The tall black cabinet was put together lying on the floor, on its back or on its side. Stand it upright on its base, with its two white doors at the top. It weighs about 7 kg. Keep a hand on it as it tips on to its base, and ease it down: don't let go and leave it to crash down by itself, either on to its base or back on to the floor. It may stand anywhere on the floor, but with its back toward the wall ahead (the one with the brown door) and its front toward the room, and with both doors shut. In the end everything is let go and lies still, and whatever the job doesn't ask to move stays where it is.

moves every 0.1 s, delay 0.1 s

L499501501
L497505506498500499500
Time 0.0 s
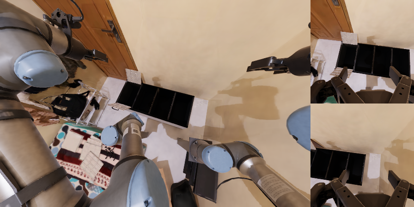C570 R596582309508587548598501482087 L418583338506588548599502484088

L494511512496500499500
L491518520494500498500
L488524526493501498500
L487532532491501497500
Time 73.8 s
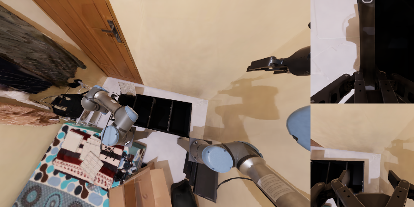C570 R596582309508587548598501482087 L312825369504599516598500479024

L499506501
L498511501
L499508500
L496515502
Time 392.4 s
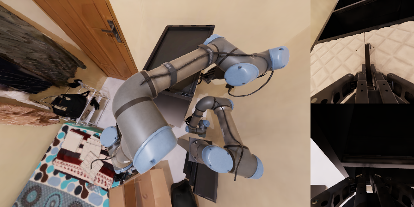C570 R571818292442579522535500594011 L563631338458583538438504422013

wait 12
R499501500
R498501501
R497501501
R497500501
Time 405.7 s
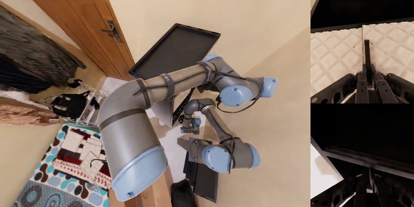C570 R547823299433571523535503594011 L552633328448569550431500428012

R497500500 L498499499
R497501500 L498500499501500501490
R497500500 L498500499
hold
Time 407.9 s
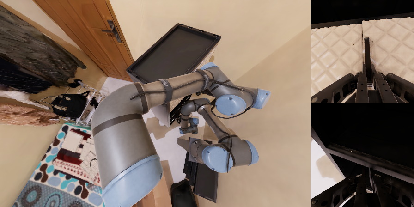C570 R540823299431570521532503595011 L547633325446560559426499433012

R490500500 L495499498503503502490
R490501501 L495499499504503502490
R490501501501499500500 L495499499503503502490
R490501501 L494499499503503502490
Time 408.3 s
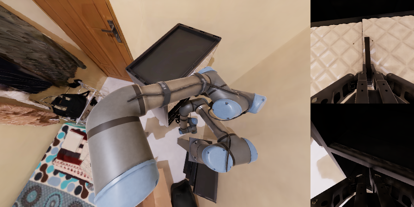C570 R536823299431570520531503595011 L545633325447557563424500435012

R490500500 L495499499503503502490
R490500500 L494499499503503501490
R490501501 L494499499503503501490
R490501501 L494499499502503501490
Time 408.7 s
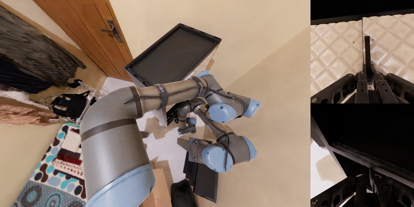C570 R532823299431570520531503595011 L543633324448553567421500438012

R490501502 L494499499502503502490
R490500501 L494499499502504501490
R490501502 L494499499502504501490
R490501501500501500500 L494499499502504501490
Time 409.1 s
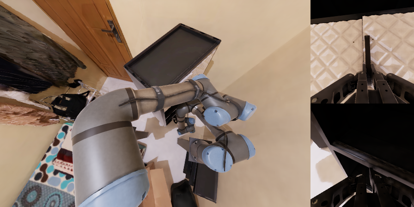C570 R529823299431570520531503595011 L540633323450551570419500442012

R490501502 L494499499502503501490
R490500502 L494499500502503501490
R490500502 L494499500502503501490
R490500502500501500500 L494499500502504501490
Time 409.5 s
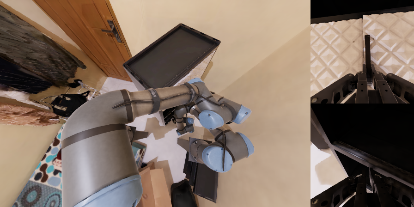C570 R526824300431570520531503595011 L538633323451549572417500444012

R490500502 L494499500502504501490
R490501502 L494499500502504501490
R490501502500501499500 L494499500502503501490
R489501502 L493499500502504501490
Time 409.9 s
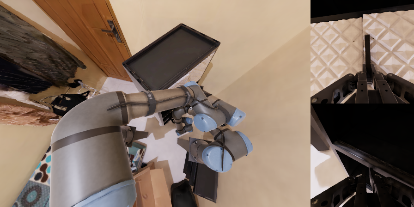C570 R521824300432570521532503595011 L536634322454547576414500448012

R490500502500502499500 L493498500502504501490
R490500503 L494498500502504501490
R494500502 L496498500
R494500502500501499500 L497499500
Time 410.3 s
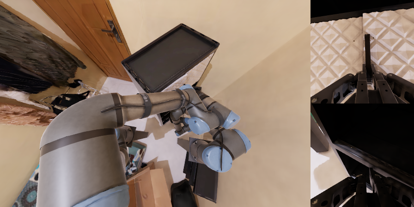C570 R518824301433571522534503594011 L533634322457545578412500452012

R494500502 L497499500501502500490
R493500502 L496499500
R494499503 L495499501501503500490
R494499503500501499500 L496499501
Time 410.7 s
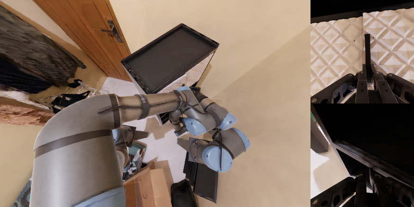C570 R517824301433571522535503594011 L532634322459545579411500454012

R494499503 L496499501501502500490
R494500503 L497500501
R496499503 L498499501
R496499503 L498499501500501500490
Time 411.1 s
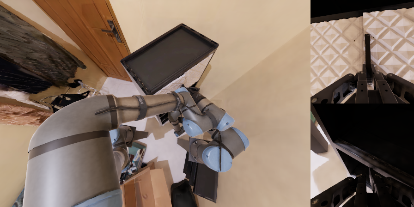C570 R515824301434572522535503594011 L531634322460544580410500455012

R497499503500501500500 L498499501
R496499503 L497499501501502500490
R496499503 L497499501
R496499503501501499500 L497499501
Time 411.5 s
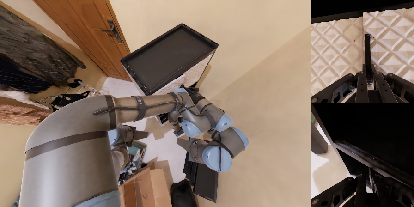C570 R514824301435572522536503593011 L530634322461544581410501457012

R497499502 L498500501
R497499502 L498500501500501500490
R497499503 L498499501
R496499503 L498499501
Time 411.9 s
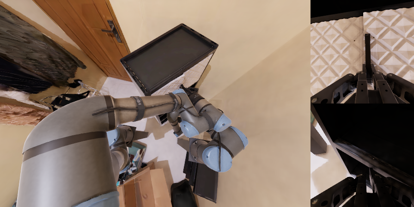C570 R513824302435573523537503593011 L529634322462544582409501458012

R496500503 L498500501500501501490
R497499502
R497499503500501500500 L498500501
R497499502 L498499501
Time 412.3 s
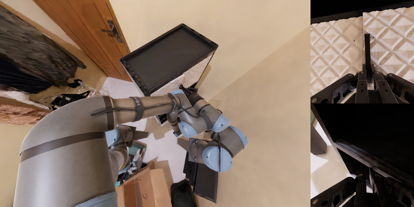C570 R512824302435573523537503593011 L529634322463544582409500459012

R497500502 L498499501
R498499502 L499499501501501500490
R499499502 L499499501
R499499502
